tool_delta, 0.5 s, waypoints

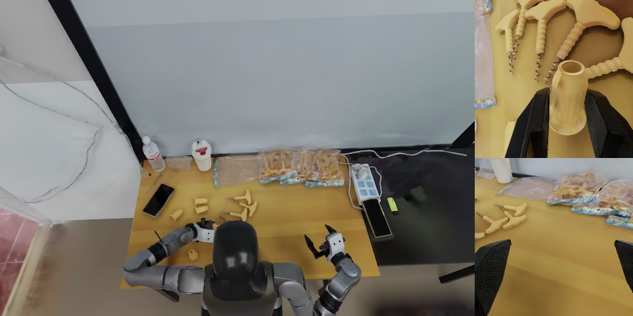R 259 970 340, -40 26 88, 91 2 41, 82. L -125 1087 407, 58 67 46, -6 61 -79, 25. Camera 1152, -2 82 57, 100 2 0

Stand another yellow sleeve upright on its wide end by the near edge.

R500500500 L531526475541518442489
